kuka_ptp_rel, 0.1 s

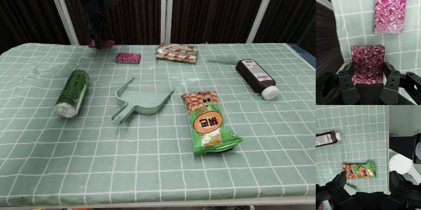R joints 0 -42 1 -154 1 113 45, 330 -245 321, 1 1 -100, -100 0 -1, 85. L joints 0 50 -2 -81 4 131 43, 726 230 49, 0 2 -100, -100 4 0, 55. Camera 109 -10 351, 69 3 -72, 4 -100 0

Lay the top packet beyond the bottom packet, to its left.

L: PTP_REL {A1 0.09, A2 0.52, A3 0.00, A4 0.43, A5 0.02, A6 0.08, A7 0.09}
L: GRIP(44.1)
